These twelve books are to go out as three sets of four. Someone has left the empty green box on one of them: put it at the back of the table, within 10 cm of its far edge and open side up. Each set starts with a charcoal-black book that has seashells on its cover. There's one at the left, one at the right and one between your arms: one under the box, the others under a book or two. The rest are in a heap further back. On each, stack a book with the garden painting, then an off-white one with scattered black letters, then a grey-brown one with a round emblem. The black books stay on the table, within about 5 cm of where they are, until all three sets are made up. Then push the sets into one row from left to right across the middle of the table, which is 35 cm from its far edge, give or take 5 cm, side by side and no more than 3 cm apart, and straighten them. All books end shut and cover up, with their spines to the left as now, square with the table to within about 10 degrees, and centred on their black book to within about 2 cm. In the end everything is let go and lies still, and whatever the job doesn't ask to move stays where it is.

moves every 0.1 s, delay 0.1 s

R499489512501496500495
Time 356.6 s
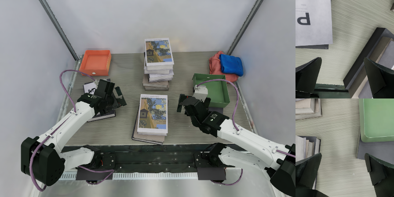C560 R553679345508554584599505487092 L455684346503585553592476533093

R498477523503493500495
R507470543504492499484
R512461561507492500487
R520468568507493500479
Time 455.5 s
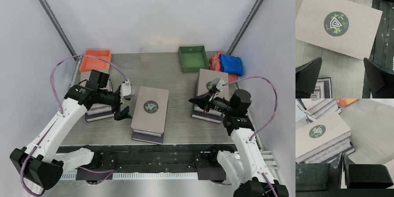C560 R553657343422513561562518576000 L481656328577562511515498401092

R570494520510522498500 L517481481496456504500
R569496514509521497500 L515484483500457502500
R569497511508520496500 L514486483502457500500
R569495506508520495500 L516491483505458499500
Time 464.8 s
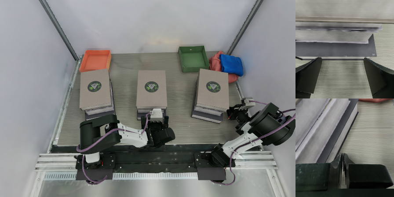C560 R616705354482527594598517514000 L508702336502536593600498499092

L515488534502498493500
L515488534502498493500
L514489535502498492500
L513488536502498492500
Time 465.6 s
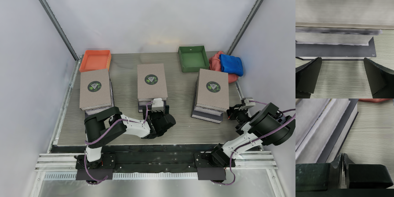C560 R616705354482527594598517514000 L509702350497536593600497505092

L510489525502499493500
L506495508501500495500
L502500493500500498500
L501494480499503498500
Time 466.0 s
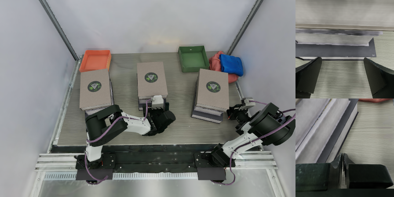C560 R616705354482527594598517514000 L509701353496536593600496506092

L500487469497506499500
L487471461496511500493
L477452461495515498493
L455431473497516495486
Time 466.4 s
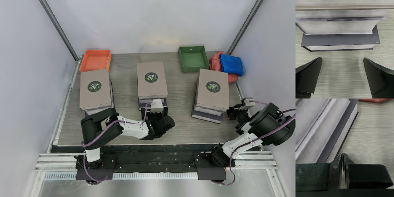C560 R616705354482527594598517514000 L505699344498538592600500502089

L442421484498517495491
L434420499501516495484
L432424510503517496490
L432439521506515499484
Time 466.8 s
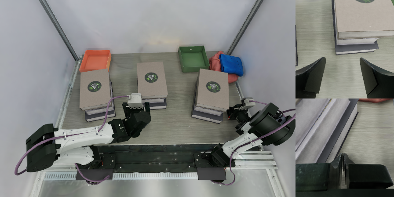C560 R616705354482527594598517514000 L484672342509534594599488495072

L434453527508515502491
L437467530510513505486
L441470531513513505492
L445478526514514506487
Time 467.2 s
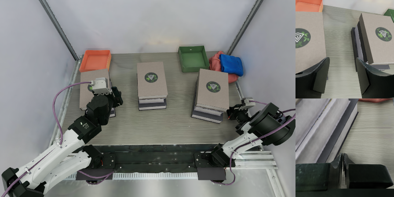C560 R616705354482527594598517514000 L453655352503525597599484501055

L446477523516514506492
L445479518517515506486
L444481516517516508491
L442484507518517510485
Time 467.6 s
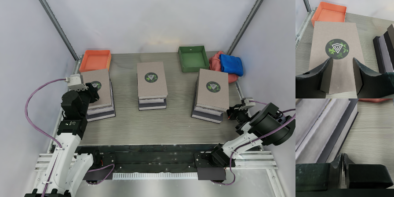C560 R616705354482527594598517514000 L424655358493522597599487510040

L441489500517519513491
L450507491516522515483
L459521486515524517489
L484546491510528515483
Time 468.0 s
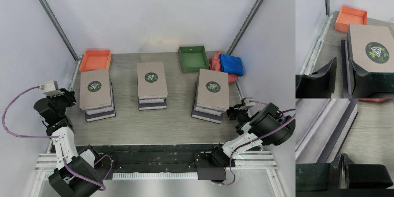C560 R616705354482527594598517514000 L396663356489518598598487514022

L501561497506529513490
L518556509505531511491
L525547516506530510500
L520527518509525511494
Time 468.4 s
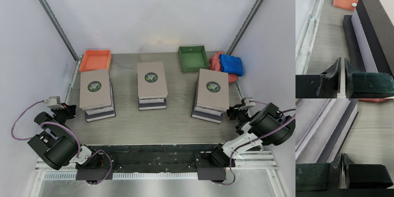C560 R616705354482527594598517514000 L392693352505526596598478500005

L515518516511520511500
L513506514511515510500
L510499512511512509500
L509489510511511509500
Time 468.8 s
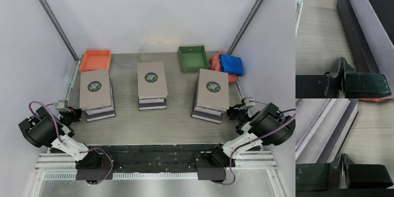C560 R616705354482527594598517514000 L395707354515529595597476492000

L507484508511510509500
L506484504509509507500
L505487501508509506500
L506488500507509505500
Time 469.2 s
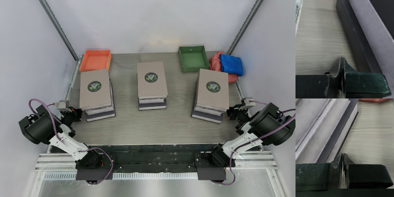C560 R616705354482527594598517514000 L394707355515527595597478490000

L508488501507509505500
L508488502507509504500
L509488502507509504500
L509488502507509504500
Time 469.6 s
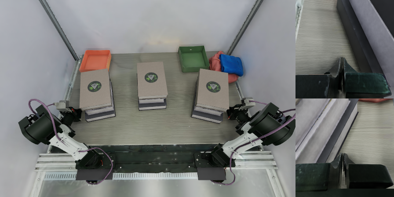C560 R616705354482527594598517514000 L394707355515527595597479490000

L509488502507509504500
L509488502507509504500
L509488502507509504500
L508488502507509504500
L507490502506507503500
L506493501504506502500
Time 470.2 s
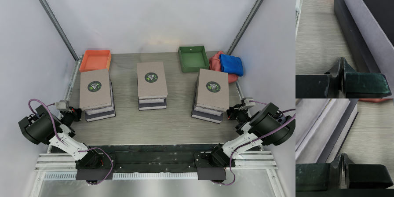C560 R616705354482527594598517514000 L395706355518525595597482486000

L505495501503504501500
L505497500502504500500
L505497500502503500500
L505497500501503500500
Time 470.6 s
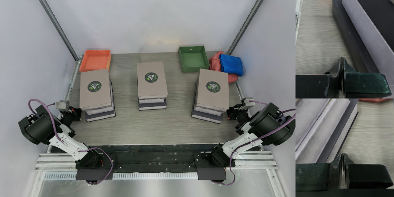C560 R616705354482527594598517514000 L395705356519523595597483484000

L504498500501503500500
L504498500501503499500
L505498500501503499500
L505498500501503499500
